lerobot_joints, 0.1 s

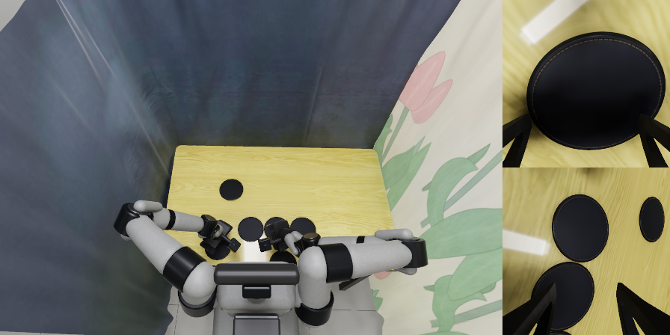R joints -61 71 -108 -138 -15 25 -3, 252 -57 116, 39 51 -77, 79 24 57, 51. L joints -78 45 -118 -113 -2 28 -38, 246 165 19, -7 6 -100, -83 55 9, 90. Camera -124 1 1249, 51 1 -86, 0 -100 -1
{"right_j1.pos": -61.4, "right_j2.pos": 70.8, "right_j3.pos": -108.2, "right_j4.pos": -138.0, "right_j5.pos": -15.4, "right_j6.pos": 25.3, "right_j7.pos": -3.3, "right_grip.pos": 57, "left_j1.pos": -78.4, "left_j2.pos": 45.1, "left_j3.pos": -117.6, "left_j4.pos": -113.0, "left_j5.pos": -1.8, "left_j6.pos": 27.9, "left_j7.pos": -38.0, "left_grip.pos": 100}

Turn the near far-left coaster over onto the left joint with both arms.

{"right_j1.pos": -61.4, "right_j2.pos": 70.4, "right_j3.pos": -108.9, "right_j4.pos": -138.4, "right_j5.pos": -16.0, "right_j6.pos": 26.7, "right_j7.pos": -3.0, "right_grip.pos": 56, "left_j1.pos": -78.1, "left_j2.pos": 45.5, "left_j3.pos": -117.5, "left_j4.pos": -113.1, "left_j5.pos": -1.5, "left_j6.pos": 27.7, "left_j7.pos": -38.1, "left_grip.pos": 99}
